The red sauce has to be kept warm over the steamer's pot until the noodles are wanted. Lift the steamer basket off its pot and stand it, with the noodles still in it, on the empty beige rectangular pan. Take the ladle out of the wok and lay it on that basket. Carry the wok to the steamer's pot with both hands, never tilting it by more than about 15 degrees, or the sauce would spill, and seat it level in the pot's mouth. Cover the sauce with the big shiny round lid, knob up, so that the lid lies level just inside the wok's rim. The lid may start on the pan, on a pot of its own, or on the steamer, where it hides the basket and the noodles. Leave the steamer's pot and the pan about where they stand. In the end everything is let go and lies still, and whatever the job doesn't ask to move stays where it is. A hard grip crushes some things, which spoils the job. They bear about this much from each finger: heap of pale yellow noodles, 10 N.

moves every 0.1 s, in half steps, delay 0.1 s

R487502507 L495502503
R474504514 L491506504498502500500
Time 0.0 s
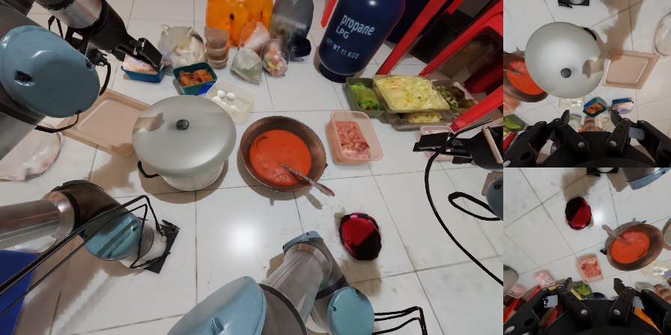C562 R616590314515587546404501528088 L439590366512588546403500526088

R439508532496496501500 L476514511494506499500
R406512549494494499500 L463520518489510498500
R364518570492490500500 L445532528481516498492
R332524585488486501500 L428538538474522495492
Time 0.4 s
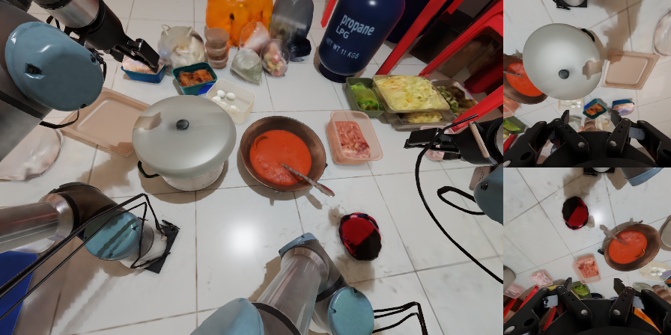C562 R610590317514588546404501527088 L437592367513589544404500528088

R306528595485484499500 L408548547464532494473
R290530597484480499500 L393556554454540494473
R279528595482478500494 L381562556445548491463
R272528588482478500494 L374566560441552490463
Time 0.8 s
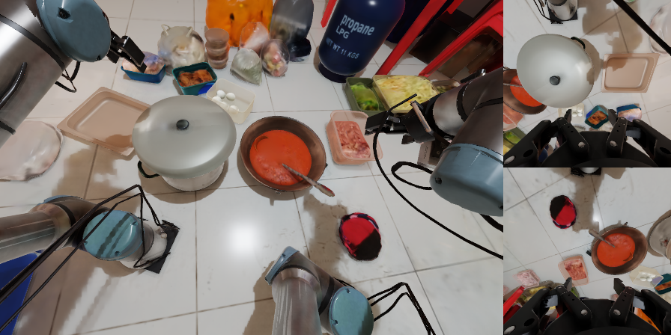C562 R592593326511590542402502521088 L429597371517593531407505537079

R266530580479476498490 L373566558441552490473
R261530570479474498490 L377564557443550490477
R257530559477474499492 L388558551451542490492
R254532547477472499492 L400552546459536490494
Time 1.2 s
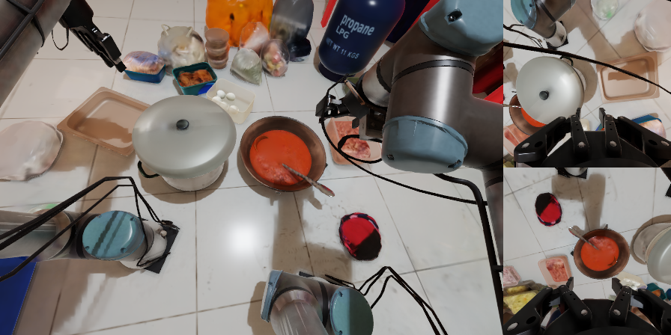C562 R561597338507594534401504510080 L412605379524597500419520555040

R252532537475472499492 L414544539468528493500
R251532532475472499493 L430538534476522495500
R252532527475472499493 L446528526483516498500
R251532523475472499494 L459522519489510498500
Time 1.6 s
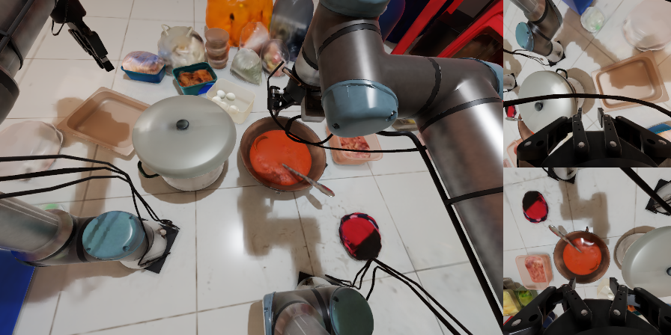C562 R532601344504597525400504498072 L402611384526595482427531561036

R251532523477474499495 L474514512494506499500
R251532523477474499495 L483508508
R252532525478474501500 L491504504
R254534527478474501500 L494502501
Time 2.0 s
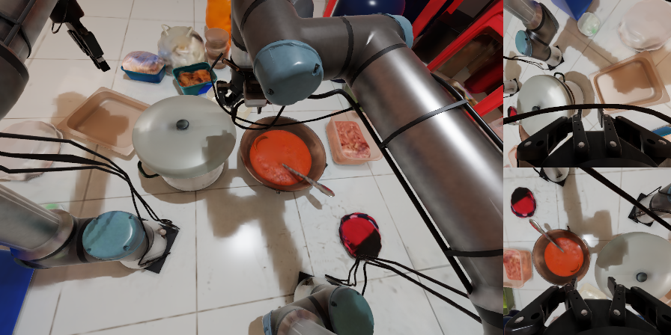C562 R506604347502599517401504488067 L398613385526594478429534562036

R266538526478476501500 L496500501
R281542527480476500500
R318550521482478500500
R352554518484480499500
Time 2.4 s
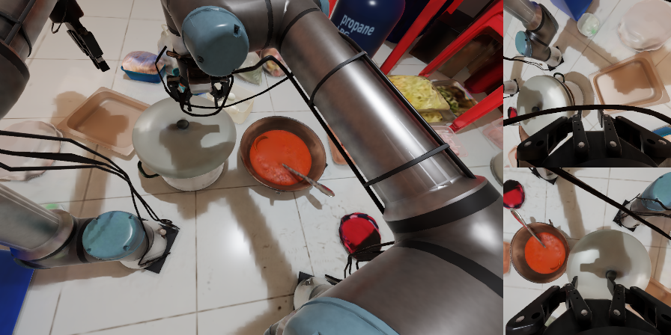C562 R474609351500600507403502476065 L398613386526594478429534562036

R400556511487484499500
R438554507492490500500
R466540503494494499500
R484526501
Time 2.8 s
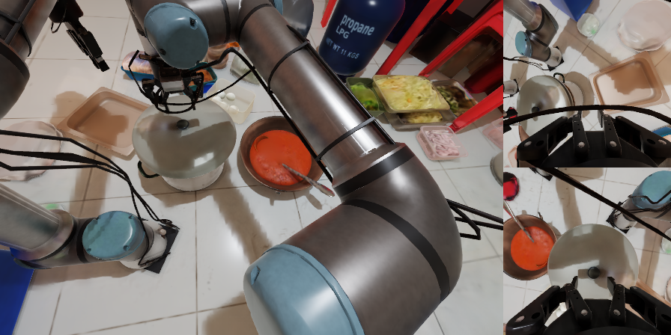C562 R460615352500600501405500469065 L397613386526594478429534562036

R492514502
R494508501
R496504501
hold
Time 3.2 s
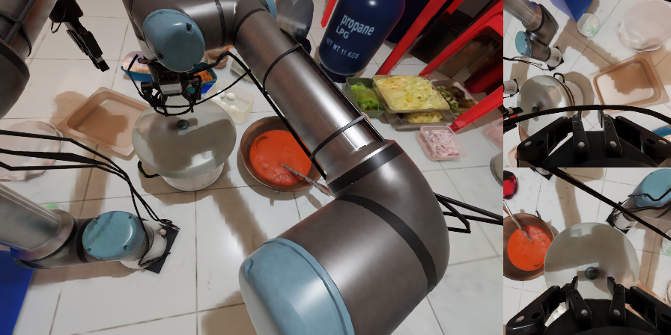C562 R459617353500600500405500468065 L397613386526594478429534562036

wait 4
R502508500
R502518500
R500542500500500500495
R498562500500500500495
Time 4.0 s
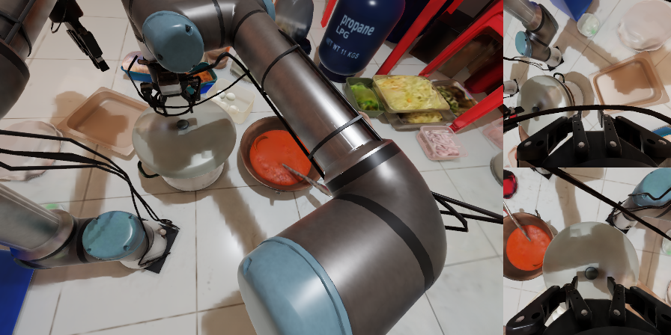C562 R458618353500600499405500468065 L397613386526594478429534562036

R498566500500500502495
R500566500
R500556500
R502546500
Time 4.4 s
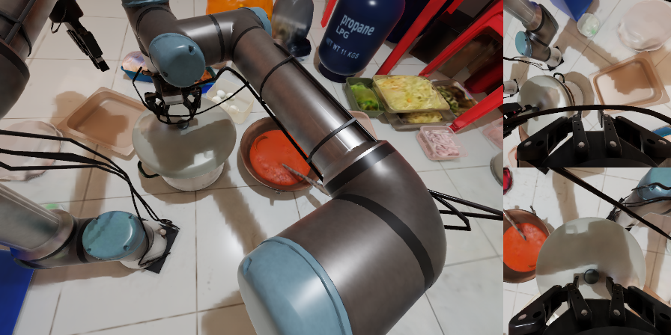C562 R458626353500600499405500468060 L397613386526594478429534562036

R502530500
R502520500
R502510502502500500492
R502506502502500500492
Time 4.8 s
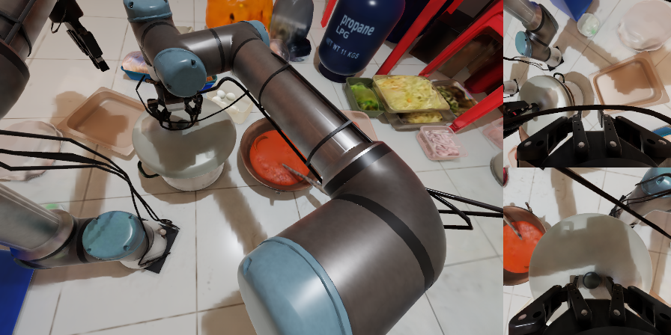C562 R458631353499600499405499468060 L397613386526594478429534562036

R502502502502500500488
R502502500500500500489
R502500500500500500460
R502498500500500500460
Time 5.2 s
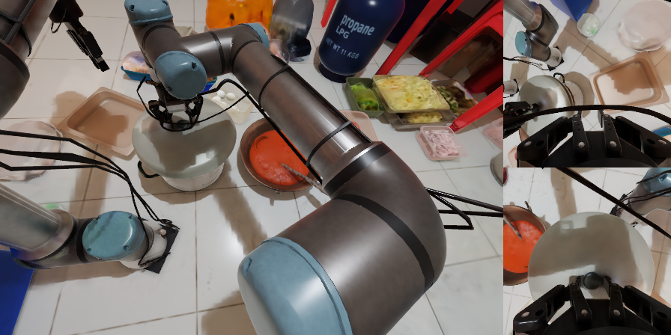C562 R458631353500600500405500468050 L397613386526594478429534562036

R502498500500500500460
R500498500500500500460
R500498500500500500461
R500498500500500500461
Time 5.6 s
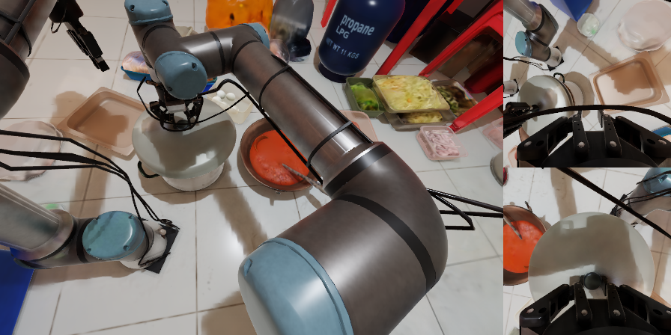C562 R458631353500600500405500468039 L397613386526594478429534562036

R500498500500500500461
hold
R500488500
R500476502
R505458497
R509444492
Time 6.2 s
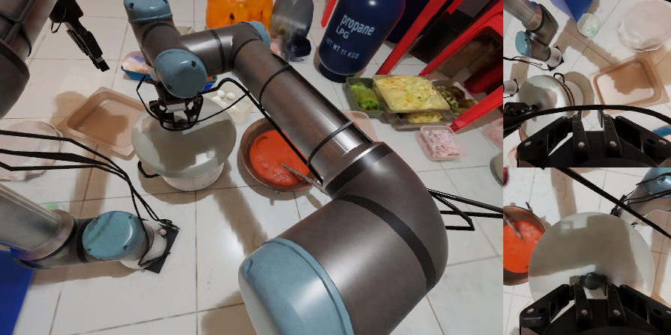C562 R458630352500600500405500468039 L397613386526594478429534562036

R534438468
R558438446
R593442410500496500490
R622448382
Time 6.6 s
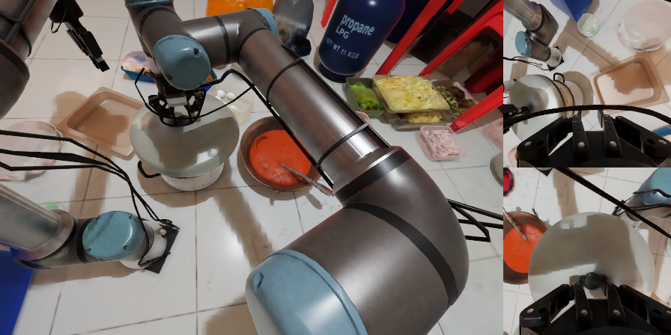C562 R462623349500600500405500468039 L397613386526594478429534562036

R641454359500492500490
R654460342500492500490
R656466331500490500490
R656472323500490500490
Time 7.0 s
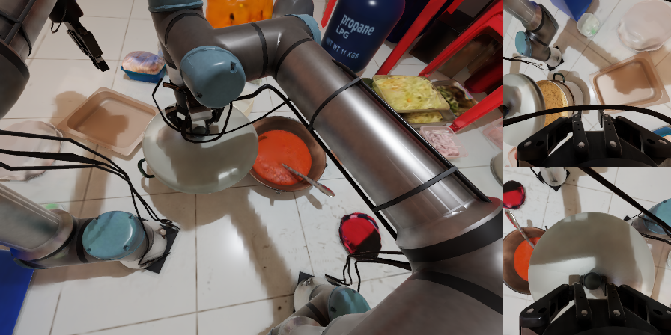C562 R475617336500600500406500466039 L397613386526594478429534562036

R650486314500490500490
R644498305500490500490
R627528303500488500490
R610554300500488500490
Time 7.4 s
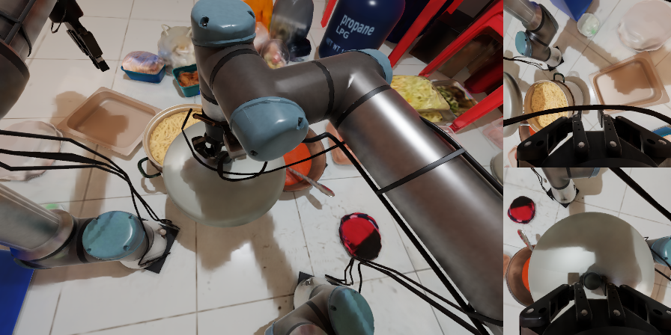C562 R494613315500600500408500462039 L397613386526594478429534562036

R581594308500488500490
R558626315500490498490
R532658336500492500490
R514682350500492500490
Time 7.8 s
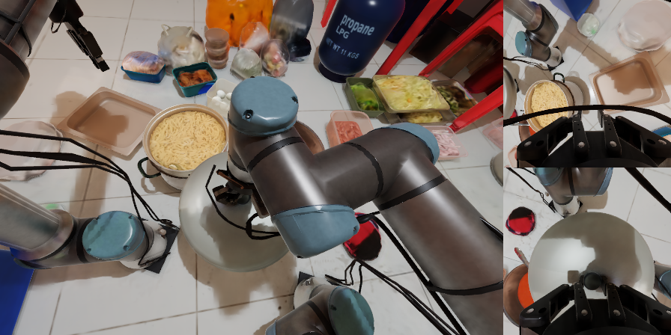C562 R507622288500600500410500457039 L397613386526594478429534562036

R501702371500494500490
R492714389500494500490
R489714410
R489710429
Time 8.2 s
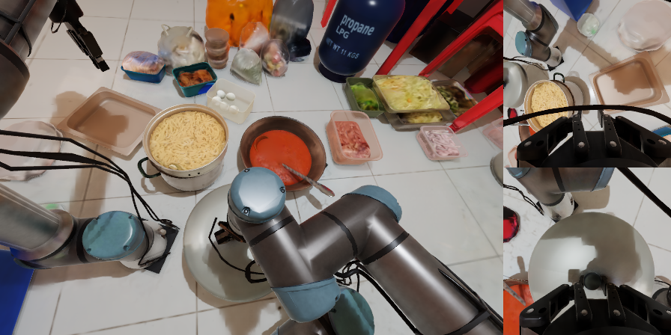C562 R507645272499600500411500454039 L397613386526594478429534562036

R493688448
R494668462
R497634476
R499608484
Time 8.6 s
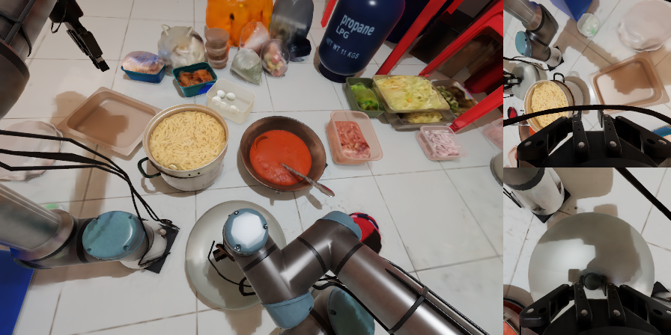C562 R506668266499600501411500454039 L397613386526594478429534562036

R500580490
R501562494
R501542496
R502528498
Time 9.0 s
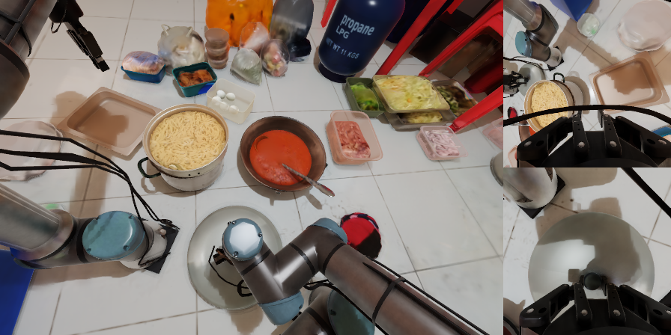C562 R506679264499600501411500454039 L397613386526594478429534562036

R502516498
R502510498
R502506498498498498521
R502504498498498498521
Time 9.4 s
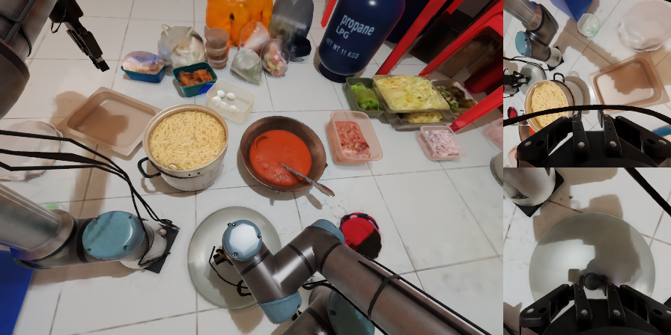C562 R506681264499600501411500454039 L397613386526594478429534562036

R502504498498498498521
R502502498500500500521
R500500500500500500515
hold
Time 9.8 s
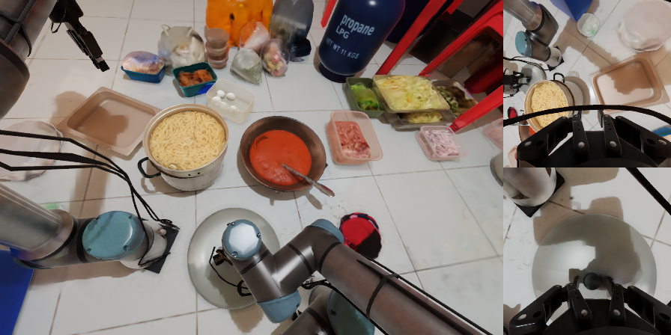C562 R506682264500600500412500453060 L397613386526594478429534562036

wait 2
R500484500 L505502495
R500470500 L510504490500498500500
R501452512500502500500 L525508472500492500500
R501438524500504502500 L540510459500486500500
R503430569499512506500 L562518437500474500500
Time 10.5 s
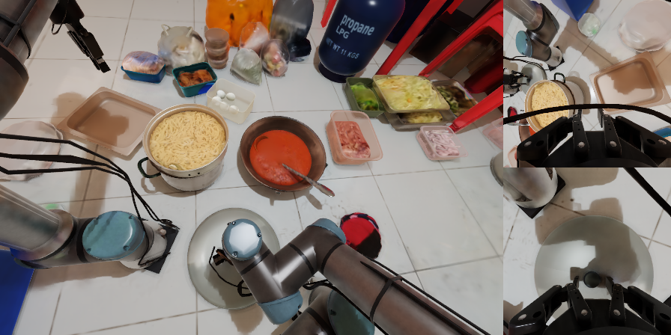C562 R506679264500600500412500453060 L399614384526594478429534561036

R503426610500518508500 L579526419500464500500
R503422657499528513494 L592540406500452500500
R505418691498536517494 L603554400500442500500
R502404708496546521488 L597568409500444500500
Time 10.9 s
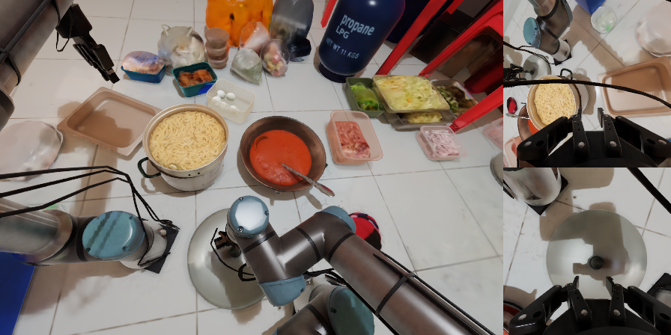C562 R506670276497600500409497459060 L407616375528594482421534551036

R502392715497552525488 L589578421500446498500
R498370707498558527487 L571580442500458498500
R494354700496564529487 L557578459500468498500
R485344694497568531488 L540564475500480500500
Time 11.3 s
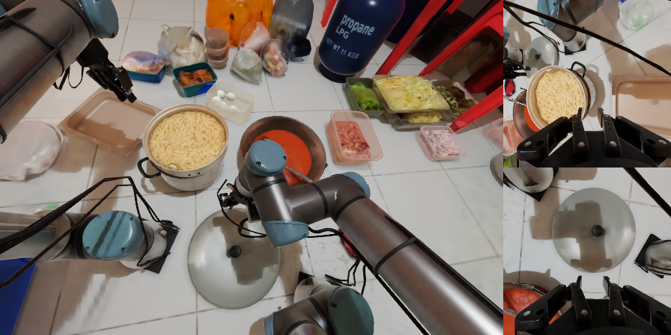C562 R506657301487599500403487479048 L418625366532594488412534532036

R477338687497570531489 L527550484500490500500
R467352679497566531495 L516532490
R461368670496560528495 L509520496
R460410644497548523500 L503510497
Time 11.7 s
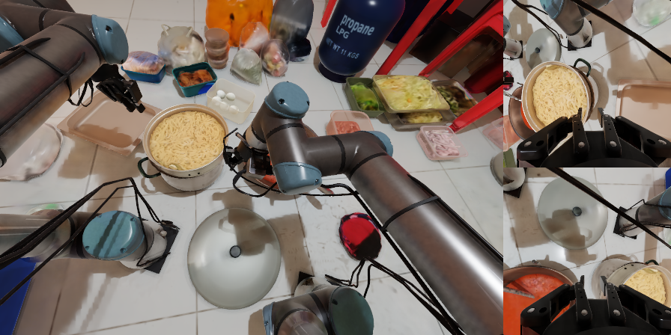C562 R503638324475597505404474507037 L422631363533594490410534527036

R459446621498538519500 L502506500
R465484583499526513500
R471508555500516508500
R481514533499508504500
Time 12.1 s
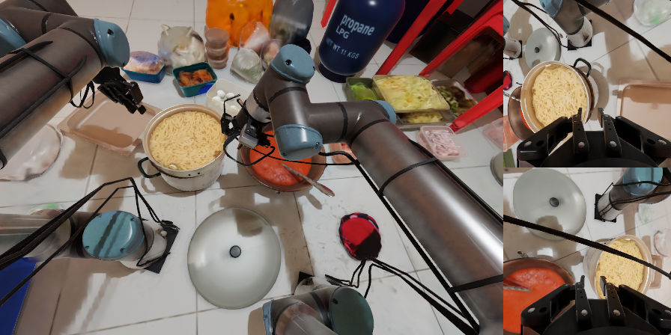C562 R498630339468594509409467524036 L422632363533594490410534527036

R487514517
R491508508
R495506503
R497502503
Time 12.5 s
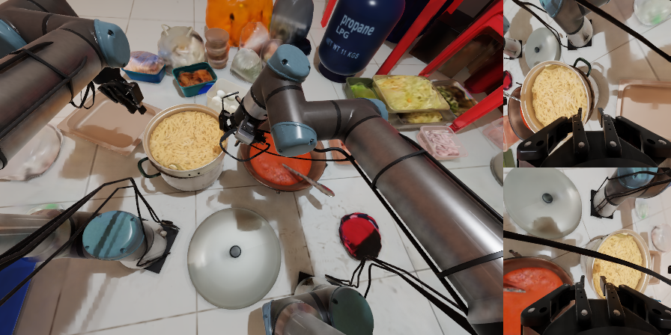C562 R496632342467594509410466526036 L422632363533594490410534527036

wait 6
R498508498 L504510499
R496516499 L507520496
R490534500500500500495 L517546492500498500494
R485552499500500500495 L522570489500498500494
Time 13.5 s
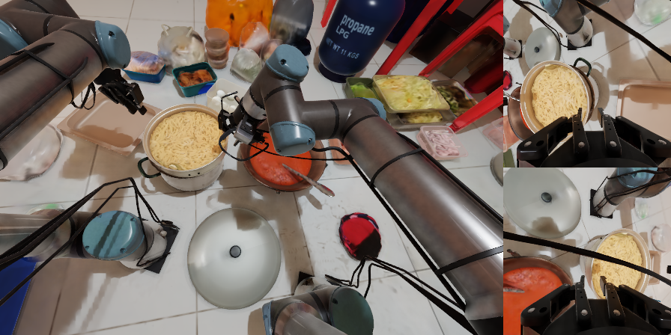C562 R496633342467594509410465526036 L422633363533594490410534527036

R484556499500500500494 L524576489500498500494
R484556499 L525574491
R486548501 L521562491
R488540501 L517552494
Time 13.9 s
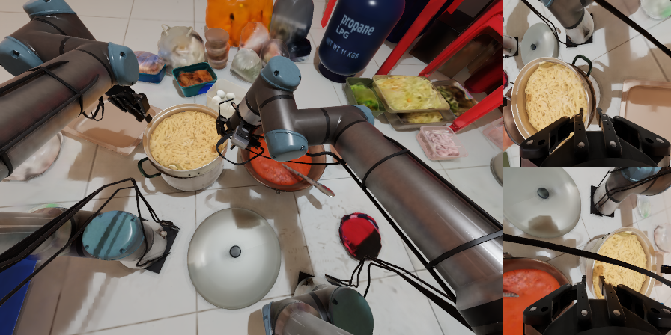C562 R494638342466594509410465526031 L425641362533594490410534526030

R492530502 L513536495
R496520501 L507524496
R498514500500500498494 L506514499500500500494
R500510498500500498494 L502510500500500500493
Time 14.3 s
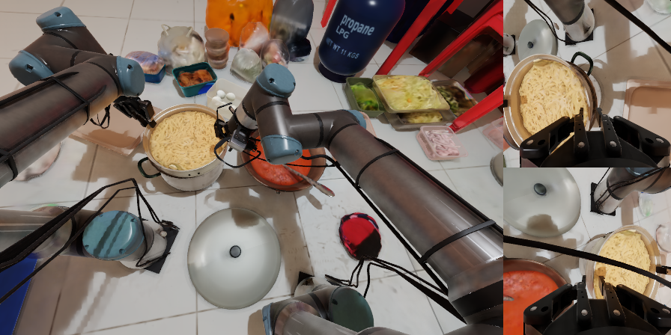C562 R493642342466594509410465526030 L427646361533594490410534526030

R500506498500500498490 L502506500500500500490
R502506498500500500491 L500506500500500500490
R502504498500500500476 L500504500500500500476
R502502500500500500476 L500502500500500500477
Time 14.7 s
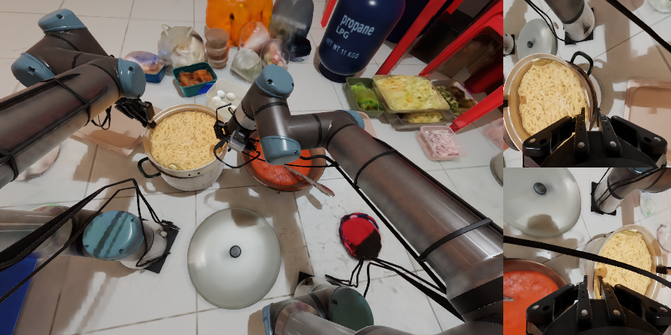C562 R492643342467594509410466526022 L427647361533594490410534526022

R502500500500500500480 L500502500500500500480
R500498500500500500480 L500500500500500500481
R500498500500500500491 L502500500500500498492
R500498500500500500491 L502500500500500498492
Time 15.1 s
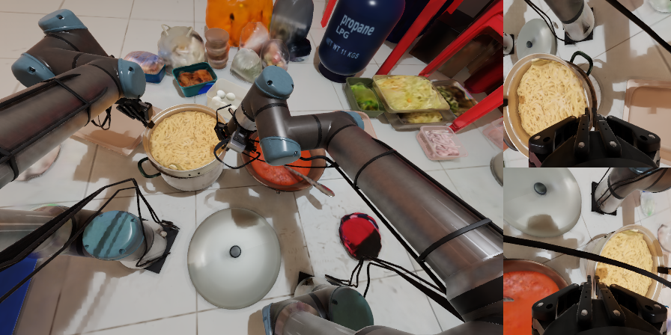C562 R493643342467594509410466526010 L427647361533594491410534526009

R500498500500500500491 L502500500500500498492
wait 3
R500486500 L502488500
R500476500 L502476500
R497454503 L498456500
R493434506 L495436503
R467426517 L469428517
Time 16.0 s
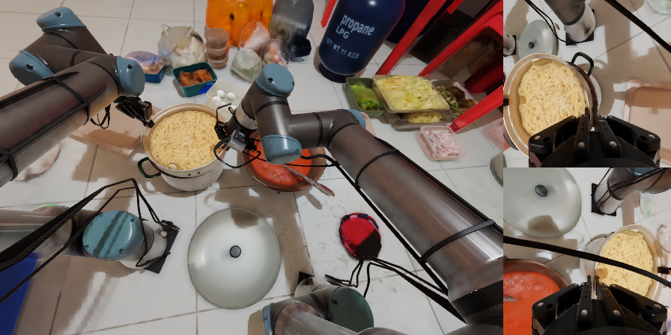C562 R493641342467594509410466526010 L427645361533594490410534526009

R439426530 L440426527500502502491
R394432550503500503491 L396430549
R359442565 L361438565
R327454580 L329448578501500504491
